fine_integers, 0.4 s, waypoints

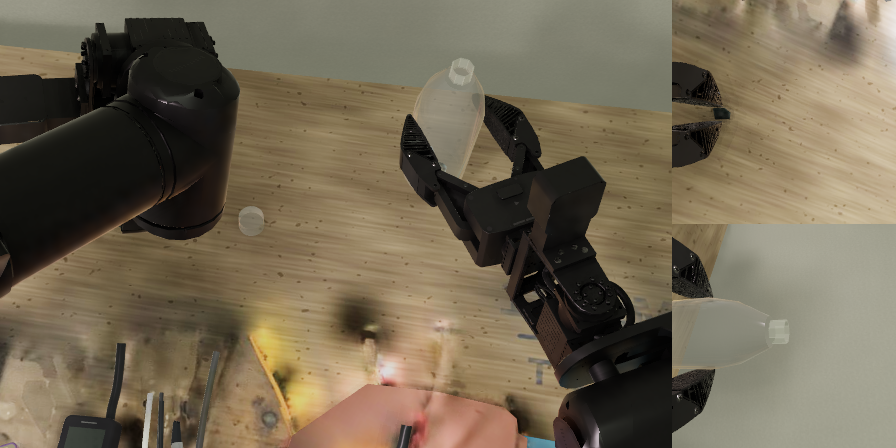R 627 -154 128, 92 34 -18, 34 -94 0, 65. L 562 154 29, -6 23 -97, 98 20 -2, 13. Camera 157 1 866, 43 -6 -90, -2 -100 6
62722,-15386,12767,-22219,-3960,-18553,6520,56170,15448,2924,-18576,-22723,-2094,1302

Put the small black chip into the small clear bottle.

62723,-15385,12768,-22211,-3965,-18558,5198,56506,12420,12491,-20584,-23589,849,660
